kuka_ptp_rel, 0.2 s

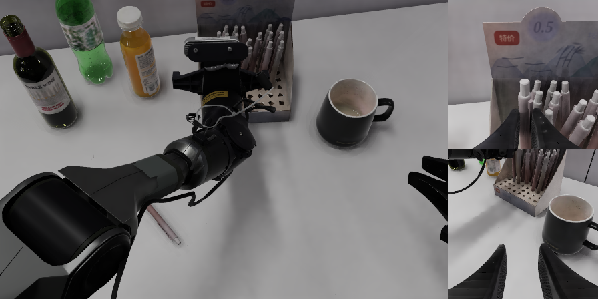R joints -41 70 -13 -96 -65 40, 244 -259 169, 74 57 -36, 61 -79 -1, 25. L joints -47 132 -89 -67 -43 49, 510 -22 140, 96 -10 -26, -11 -99 -2, 10. Camera 13 38 697, 49 -7 -87, -13 -99 0

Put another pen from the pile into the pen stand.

R: GRIP(24.8)
L: PTP_REL {A1 0.02, A2 -0.05, A3 0.06, A4 -0.01, A5 0.04, A6 0.03}
L: GRIP(0.0)
